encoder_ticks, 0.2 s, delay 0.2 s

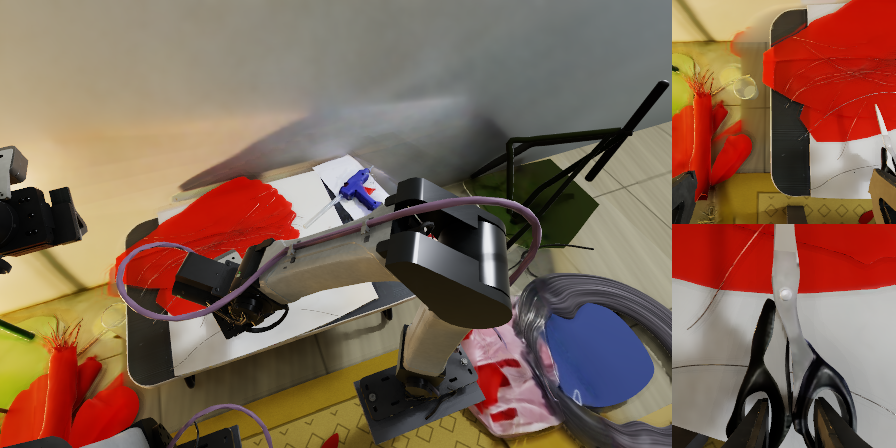R joints 58 90 51 -30 14 40, 207 50 67, 39 16 -91, 28 -96 -4, 23. L joints 14 74 90 -79 7 11, 275 258 301, 48 -1 -88, 2 -100 2, 90. Camera -110 -15 693, 57 -20 -80, -33 -94 1
2712,3074,2623,1704,2212,2503,23,2202,2893,3077,1154,2125,2169,90

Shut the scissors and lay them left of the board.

2795,3221,2780,1637,2296,2650,0,2202,2893,3077,1154,2125,2169,90
